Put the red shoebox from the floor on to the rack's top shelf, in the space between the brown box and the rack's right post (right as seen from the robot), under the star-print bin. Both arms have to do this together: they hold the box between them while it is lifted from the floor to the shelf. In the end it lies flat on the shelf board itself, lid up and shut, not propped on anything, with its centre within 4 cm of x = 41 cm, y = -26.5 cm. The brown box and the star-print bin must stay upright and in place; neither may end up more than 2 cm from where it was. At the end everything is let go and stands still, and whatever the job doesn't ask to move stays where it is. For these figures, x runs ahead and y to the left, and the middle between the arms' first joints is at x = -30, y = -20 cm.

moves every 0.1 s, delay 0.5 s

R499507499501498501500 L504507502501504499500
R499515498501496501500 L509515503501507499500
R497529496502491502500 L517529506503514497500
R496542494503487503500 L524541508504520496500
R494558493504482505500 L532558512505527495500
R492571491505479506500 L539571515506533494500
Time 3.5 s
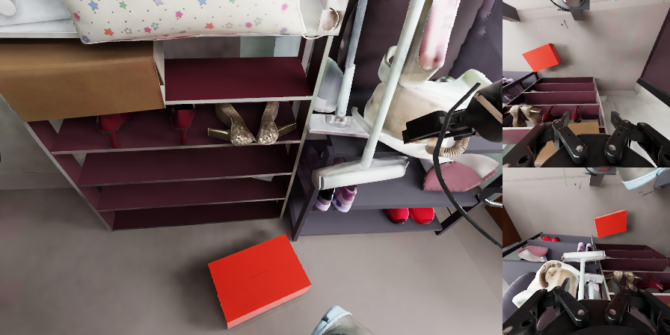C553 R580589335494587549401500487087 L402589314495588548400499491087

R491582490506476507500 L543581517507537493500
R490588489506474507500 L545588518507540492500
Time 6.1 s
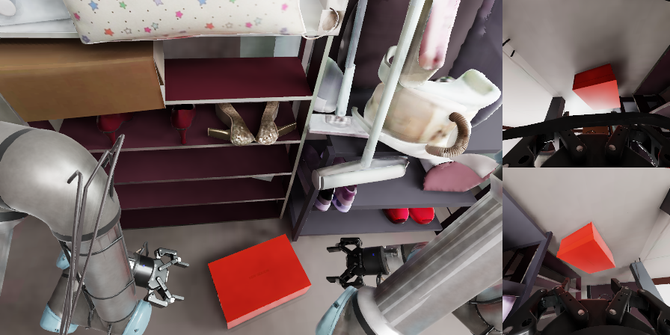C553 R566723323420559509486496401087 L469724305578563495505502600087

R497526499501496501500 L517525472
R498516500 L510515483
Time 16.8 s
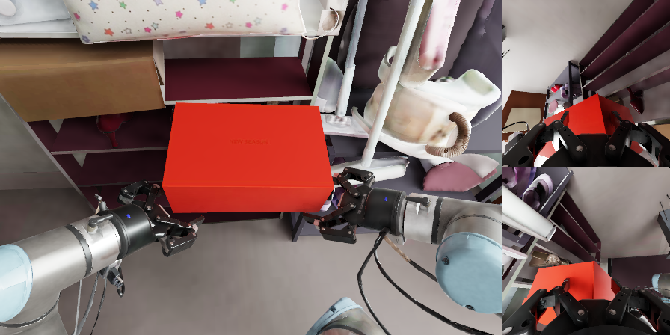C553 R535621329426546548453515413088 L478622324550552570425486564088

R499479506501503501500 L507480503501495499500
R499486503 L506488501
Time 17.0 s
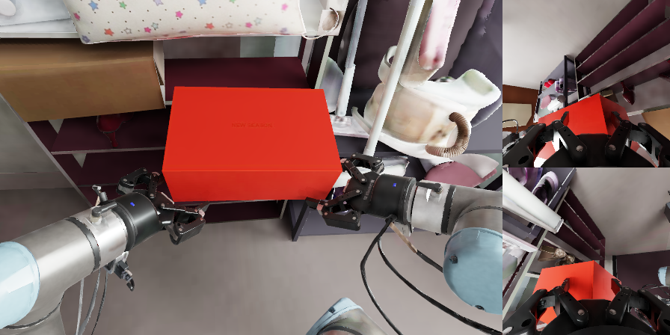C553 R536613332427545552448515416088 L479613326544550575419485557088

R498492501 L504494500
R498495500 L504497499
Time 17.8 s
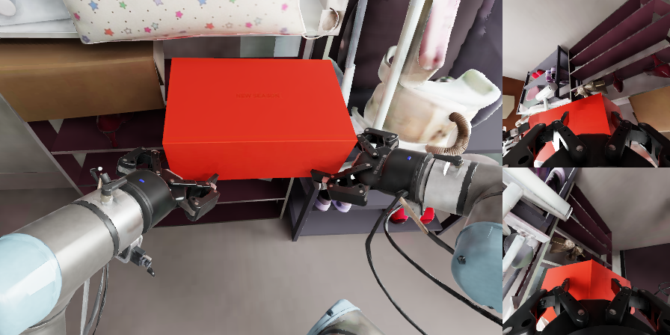C553 R537602335430542558442514420088 L481602328536547581413485547088

R498498499 L503500499
R498498499 L503500499
R497497505500499500500 L503500503499501500500
R496497511499498499500 L502500508498500499500
R495497516498498499500 L501501513497500499500
R495497520497497499500 L501501516496499499500
R494497521496497499500 L501501518495499499500
R494496523496497499500 L501501519495499500500
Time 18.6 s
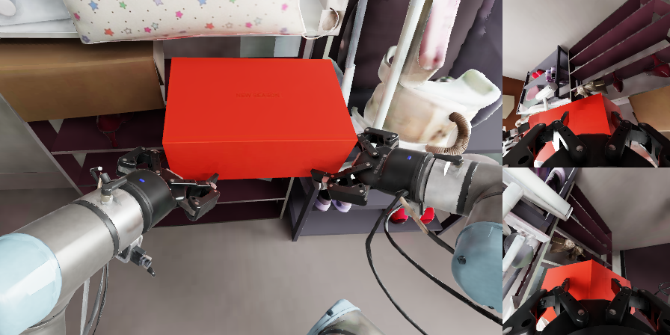C553 R537602335430542558442514420088 L481602328536547581413486547088

R494496523496497499500 L501501519495499500500
R494496518497498500500 L501501515496500500500
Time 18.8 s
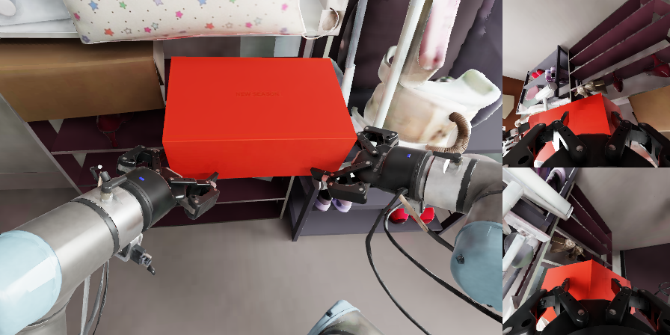C553 R536602337430543557443514419088 L481602329536548580413486547088

R495497518 L501500516
R495497519 L501500518
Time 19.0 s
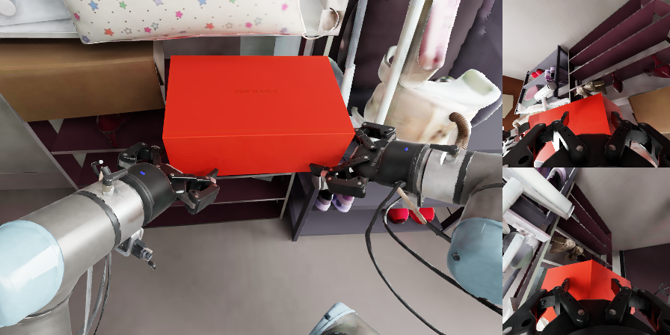C553 R536602339430544556444513418088 L481602331535549580412487546088

R495497521 L502500520
R495498522 L502500522
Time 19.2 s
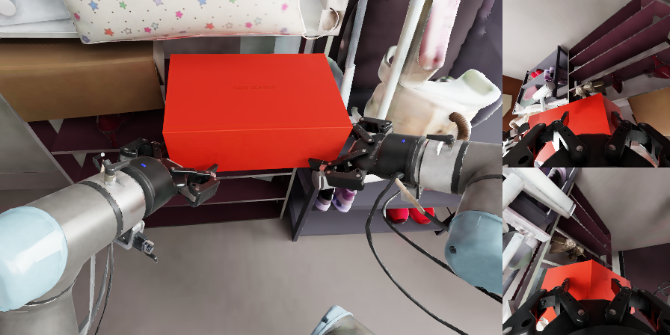C553 R536602343429546554445511417088 L480602334534551579412488546088

R495498523 L502501523
R494498524 L501501524
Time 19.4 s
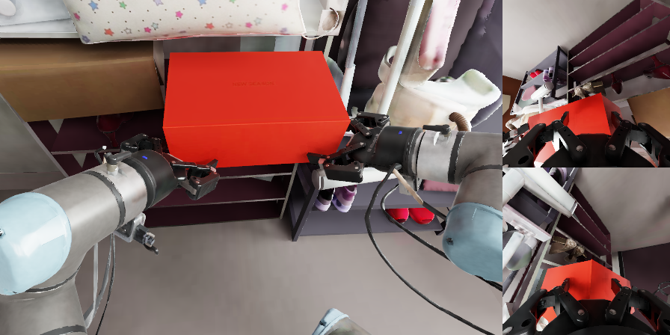C553 R535602345429546553445510417088 L480602336534551579412489545088

R494497524 L501501524
R495497519 L502500519
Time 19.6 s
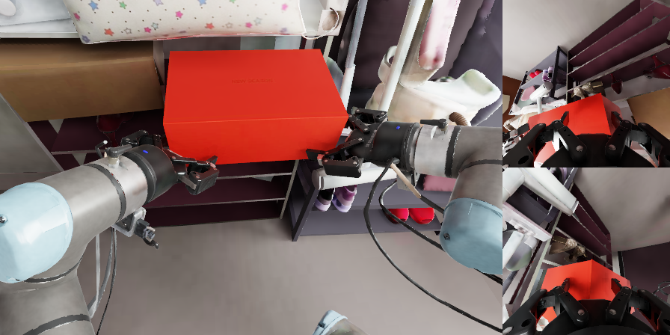C553 R535602348429546553445510417088 L480602339534552578412489545088

R495497519 L502501519
R495498519 L502501519
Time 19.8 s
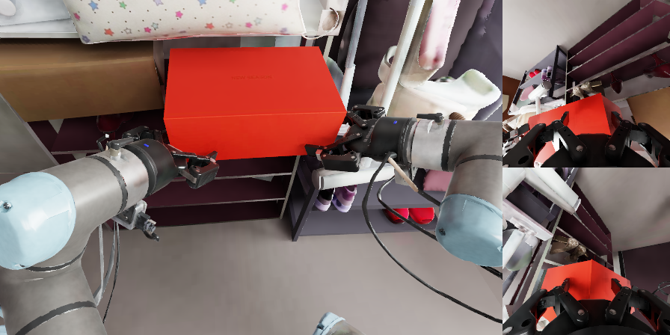C553 R535602350429546553445510417088 L480602341534552578412489545088

R495498521 L502501521
R494499522 L502502522
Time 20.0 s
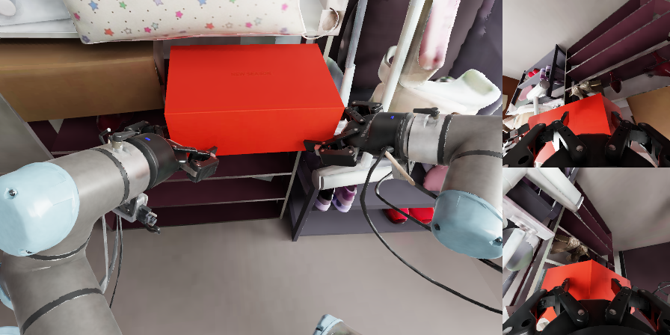C553 R534602353429547553445510417088 L479602344534552578412489545088

R494499523 L502502523
R494499523 L502502523
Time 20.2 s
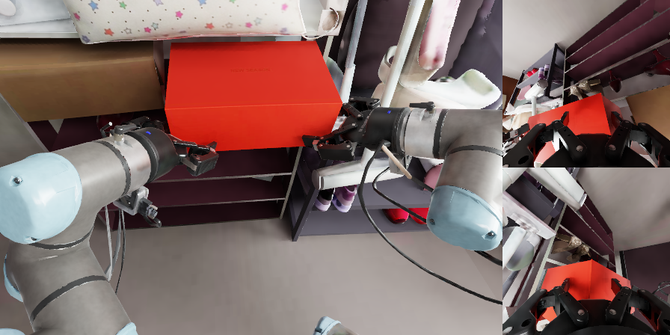C553 R534602356429547553445510417088 L479602347534552578412489545088

R494499522 L502502522
R494498518 L502501518
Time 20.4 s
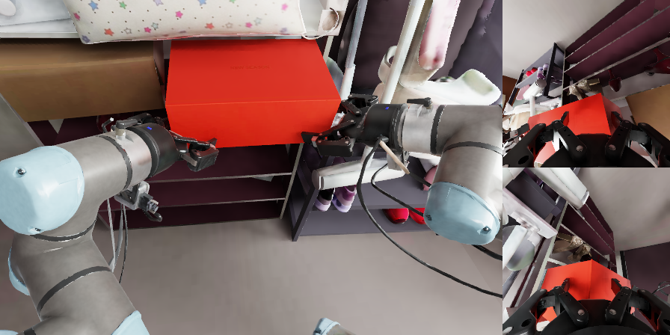C553 R534602358429547553445510417088 L479602349534552578412489545088

R495499516 L502502517
R495500515 L502503515
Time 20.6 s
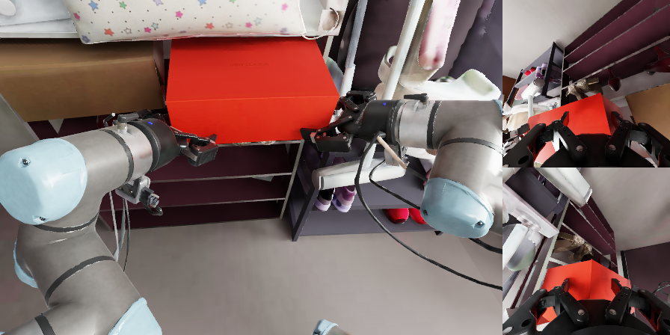C553 R534602361429547553445510417088 L479603351534552578411489545088

R495501514 L503504514
R495501513 L503504514
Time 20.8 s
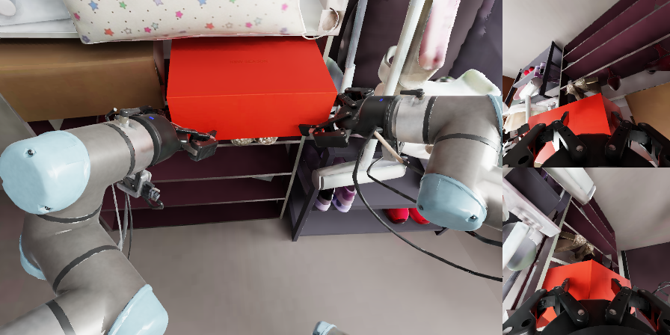C553 R533602364429547553445510417088 L478603355534552578411489545088

R495501512 L503504513
R495501511 L503504512
